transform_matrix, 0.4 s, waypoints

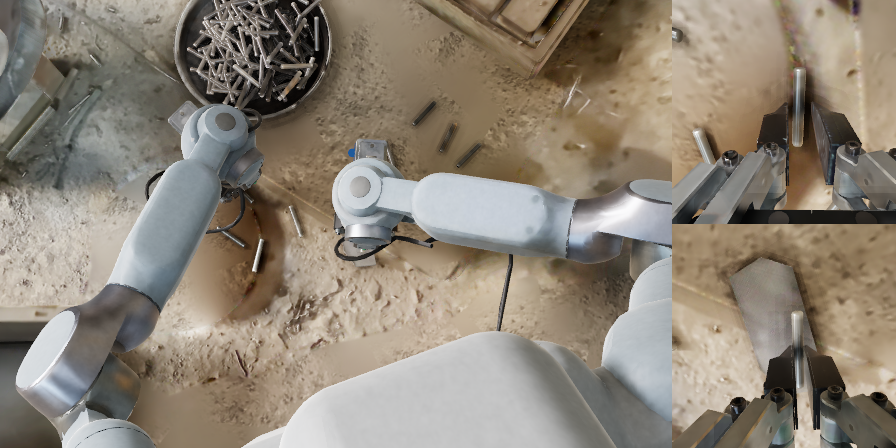R 312 -89 36, -1 0 -100, -41 -91 0, 7. L 452 68 12, 0 0 -100, 44 -90 0, 15. Camera 106 32 1438, 17 -6 -98, -34 -94 0
right matrix: 0.910 -0.413 -0.006 0.312 -0.414 -0.910 -0.002 -0.089 -0.005 0.004 -1.000 0.036; gripper: 0.007
left matrix: 0.896 0.445 0.004 0.452 0.445 -0.896 0.005 0.068 0.006 -0.002 -1.000 0.012; gripper: 0.015

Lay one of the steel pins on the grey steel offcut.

right matrix: 0.909 -0.416 0.001 0.317 -0.416 -0.909 -0.006 -0.090 0.004 0.005 -1.000 0.038; gripper: 0.000
left matrix: 0.896 0.445 0.002 0.452 0.445 -0.896 0.006 0.068 0.004 -0.004 -1.000 0.012; gripper: 0.017
